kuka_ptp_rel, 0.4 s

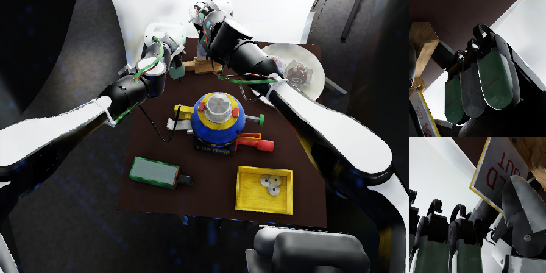R joints -9 -115 120 -47 -26 -15, 615 52 80, -14 56 -82, -98 -18 5, 4, tips 46 86 64, 46 57 68, 21 76 6, 35 74 -10, 48 73 -25. L joints 24 -88 98 83 28 -39, 604 122 14, 7 -50 -86, 99 14 0, 15, tips 32 -90 71, 31 -49 73, 20 -73 13, 36 -71 1, 49 -73 -16. Camera 131 19 767, 35 3 -94, 7 -100 0

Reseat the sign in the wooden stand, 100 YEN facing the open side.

R: PTP_REL {A1 1.61, A2 0.66, A3 -1.06, A4 1.56, A5 -1.48, A6 -1.88}
R: GRIP(0.0)
L: PTP_REL {A1 -0.07, A2 0.09, A3 -0.08, A4 0.28, A5 -0.39, A6 -0.23}
L: GRIP(0.0)
